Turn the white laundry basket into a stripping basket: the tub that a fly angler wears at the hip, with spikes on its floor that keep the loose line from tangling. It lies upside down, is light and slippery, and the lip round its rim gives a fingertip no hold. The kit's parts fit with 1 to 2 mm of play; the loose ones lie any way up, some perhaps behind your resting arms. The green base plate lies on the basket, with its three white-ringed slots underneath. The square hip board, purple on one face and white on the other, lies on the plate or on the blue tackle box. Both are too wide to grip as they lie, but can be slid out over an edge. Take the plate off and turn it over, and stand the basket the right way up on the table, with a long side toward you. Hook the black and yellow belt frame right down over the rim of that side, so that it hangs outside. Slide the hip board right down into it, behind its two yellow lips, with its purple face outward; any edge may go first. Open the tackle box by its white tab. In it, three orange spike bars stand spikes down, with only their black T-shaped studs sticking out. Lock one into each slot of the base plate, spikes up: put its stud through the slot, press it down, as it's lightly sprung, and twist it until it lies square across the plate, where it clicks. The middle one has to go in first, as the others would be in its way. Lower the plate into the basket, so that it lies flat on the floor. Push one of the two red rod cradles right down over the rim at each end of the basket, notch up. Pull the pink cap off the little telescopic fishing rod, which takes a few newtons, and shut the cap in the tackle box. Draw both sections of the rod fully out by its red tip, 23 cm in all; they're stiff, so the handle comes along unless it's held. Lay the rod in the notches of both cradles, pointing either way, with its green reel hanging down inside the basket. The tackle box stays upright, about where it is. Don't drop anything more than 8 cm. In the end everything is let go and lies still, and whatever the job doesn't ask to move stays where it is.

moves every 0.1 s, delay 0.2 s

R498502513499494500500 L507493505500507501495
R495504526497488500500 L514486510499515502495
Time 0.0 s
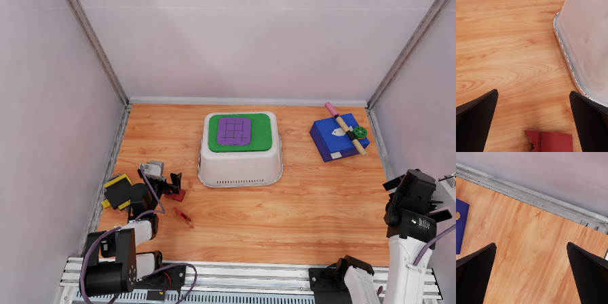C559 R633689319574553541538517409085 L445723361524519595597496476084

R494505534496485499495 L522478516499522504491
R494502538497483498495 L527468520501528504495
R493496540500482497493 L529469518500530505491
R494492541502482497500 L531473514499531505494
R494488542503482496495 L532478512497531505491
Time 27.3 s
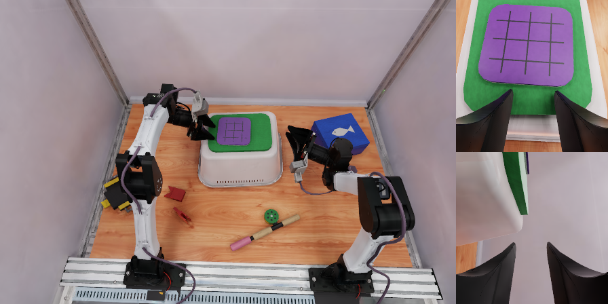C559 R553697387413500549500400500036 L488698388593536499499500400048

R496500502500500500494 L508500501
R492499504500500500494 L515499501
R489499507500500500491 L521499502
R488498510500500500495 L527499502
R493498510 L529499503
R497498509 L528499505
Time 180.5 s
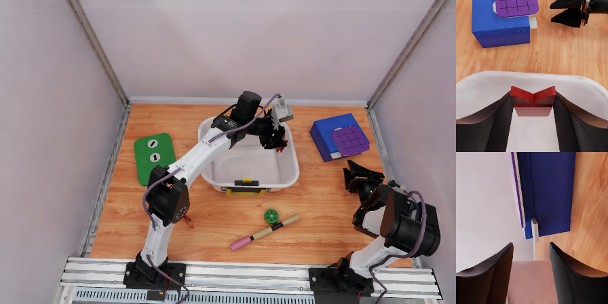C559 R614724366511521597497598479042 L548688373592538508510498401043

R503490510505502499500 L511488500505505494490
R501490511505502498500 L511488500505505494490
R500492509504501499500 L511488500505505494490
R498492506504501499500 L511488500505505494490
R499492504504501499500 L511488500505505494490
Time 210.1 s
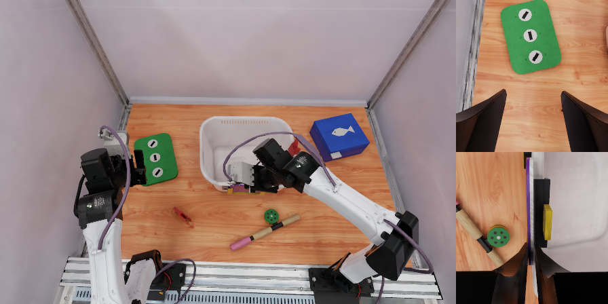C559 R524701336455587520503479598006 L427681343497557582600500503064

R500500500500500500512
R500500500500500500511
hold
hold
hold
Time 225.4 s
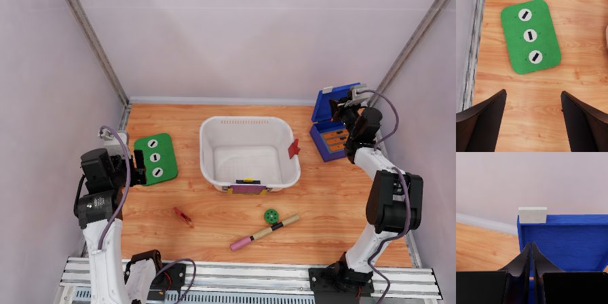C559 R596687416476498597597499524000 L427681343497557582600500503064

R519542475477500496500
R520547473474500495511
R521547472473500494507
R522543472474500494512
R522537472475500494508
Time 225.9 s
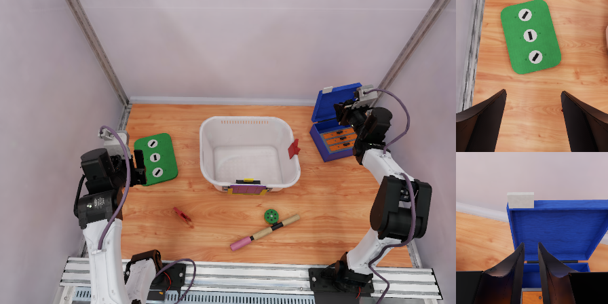C559 R601690411476510597597500524017 L427681343497557582600500503064

R520533472476499494512
R520531471477499494507
R519530470477499495511
R518531470477499495507
R518532469477499495509
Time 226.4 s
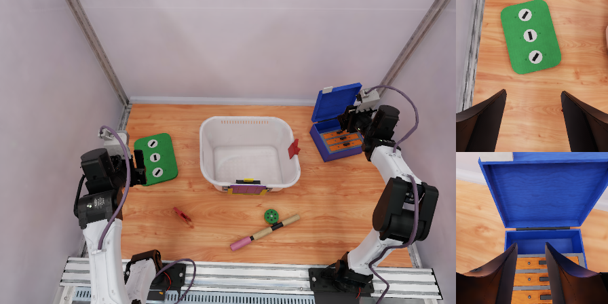C559 R608699406479533592597499523033 L427681343497557582600500503064

R518535469476499495505
R519539468475499496505
R520544468474500496500
R516543472477500497500
R513548473479500498500
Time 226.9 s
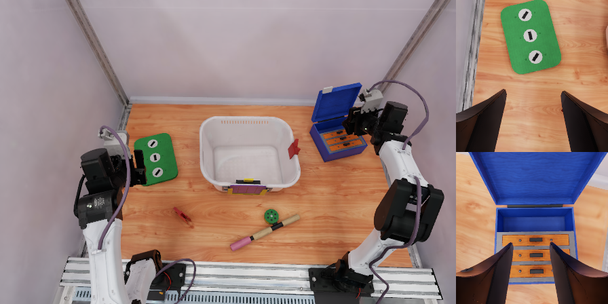C559 R614701401481549585597497523043 L427681343497557582600500503064

R510547475481500499500
R510543477484500499500
R509537480486500500500
R508535482488500500500
R506534483489500501500
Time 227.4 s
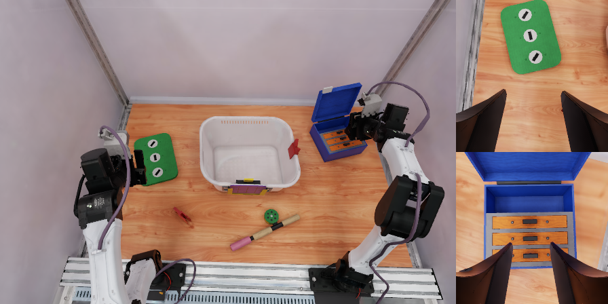C559 R617709398483560578597497523044 L427681343497557582600500503064

R505535483490500501500
R505536483490500501500
R505538483490500501500
R505539483490500501500
R505538483490500501500
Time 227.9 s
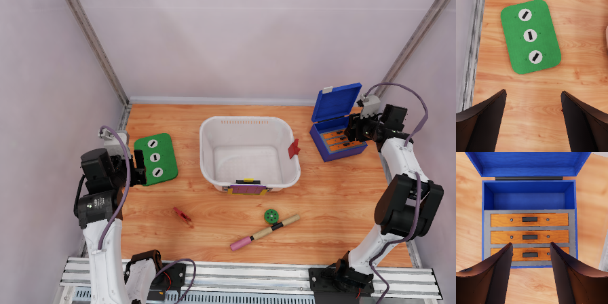C559 R617710397483561577597497524044 L427681343497557582600500503064

R505536482490500501500
R504533483491500501500
R504532483491500501500
R504532482491500501500
R505532482491500501500
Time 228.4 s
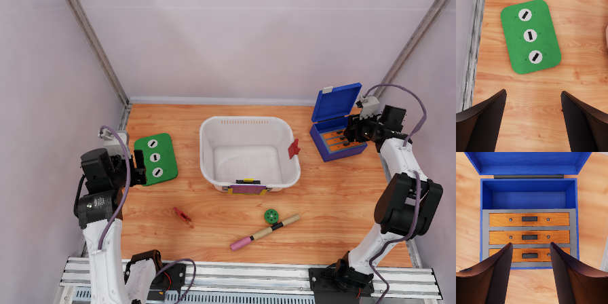C559 R617712398483561577597497524044 L427681343497557582600500503064

R505532482491500501500
R504532482491500501500
R504531482491500501500
R504531482490500501500
R504531482490500501500
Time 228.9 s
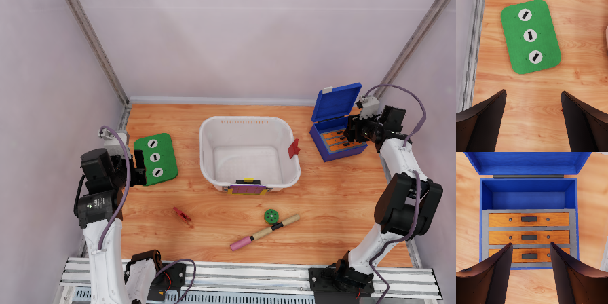C559 R617712398483561577597497524044 L427681343497557582600500503064

R504530482491500501500
R505530482490500501500
R505531482490500501500
R504530482490500501500
R504530482490500501500
R504530482490500501500
R505530482490501501500
R505530482490501501500
R505531482490500502500
R505530482491500502500
R504530482491500502500
R503530482491500502500
R503530482491500502500
R503530482491500502500
R503532482491500502500
R503533481491500502500
R502531483491499502500
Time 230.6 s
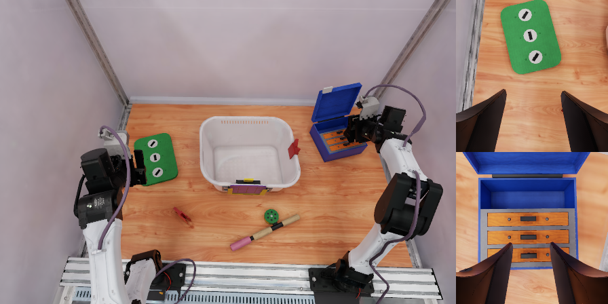C559 R618713397483561577597497524044 L427681343497557582600500503064

R502525486493499501500
R501524488494499501500
R501525487494499501500
R501525487494499501500
R501525487494499501500
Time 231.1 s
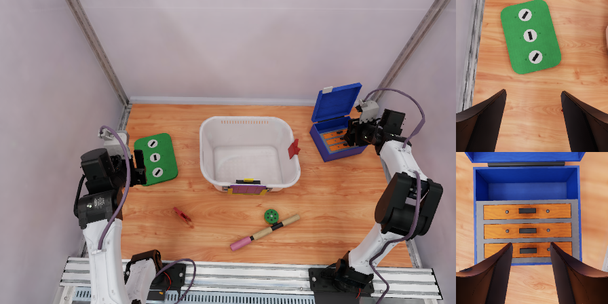C559 R618716395483563576597498523044 L427681343497557582600500503064

R501524488494499501500
R501524488495499501500
R501523488495499501500
R501522488494499501500
R501520489494499501500
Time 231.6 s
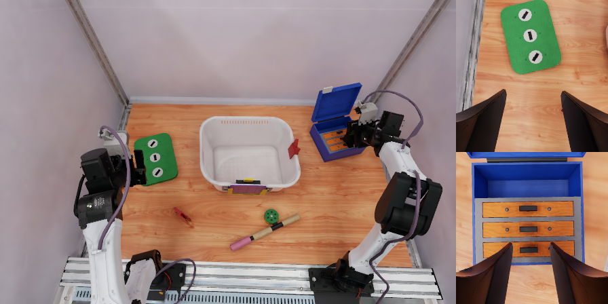C559 R618718395483564575597498523044 L427681343497557582600500503064

R501518489495499501500
R501518489495499501500
R501518489495499501500
R501518489494499502500
R501519489494499502500
R500517490495499502500
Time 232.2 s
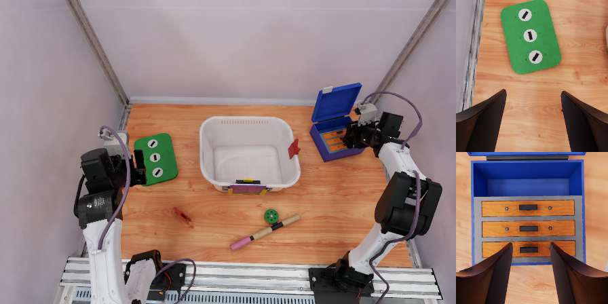C559 R618719395483564575597498524044 L427681343497557582600500503064

R499516490495499502500
R498514490495499502500
R498513491495499502500
R498513491496499502500
R498513491496499502500
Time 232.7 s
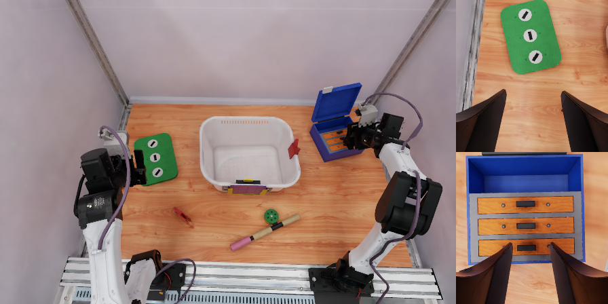C559 R619720394484565575597498523044 L427681343497557582600500503064

R499513491496499502500
R498512492496499502500
R498512492496499501500
R498512492496499501500
R499511492496499501500
R499512492496499502500
R499511492496499502500
R499511492496499502500
R499512492496499502500
R499511492496499502500
R498511492496499502500
R497514492496499502500
R497517492496498502500
R497518491496499502500
R497520491496499502500
R497520492496499502500
R498518493496499502500
